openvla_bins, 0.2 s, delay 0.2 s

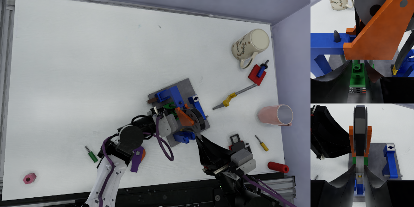R 134 106 533, -44 -87 22, 89 -38 26, 12. L 67 29 599, 89 -38 24, 40 92 -2, 19. Camera 700, 23 -12 -97

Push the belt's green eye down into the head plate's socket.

128 128 128 128 128 128 0 128 128 128 128 128 128 58
